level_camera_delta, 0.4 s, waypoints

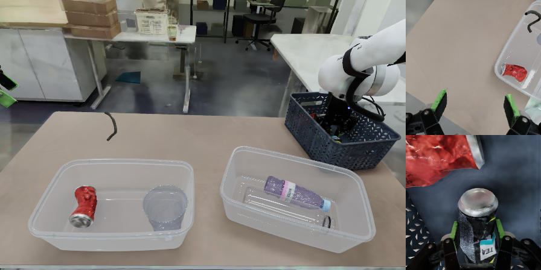R 466 516 678, 1 100 0, 100 -1 -1, 56. L -407 275 476, 47 87 18, 49 -8 -87, 83. Camera 545, 3 61 79, 100 -4 0

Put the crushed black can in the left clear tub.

R500486500500500500459 L500500500500500500501
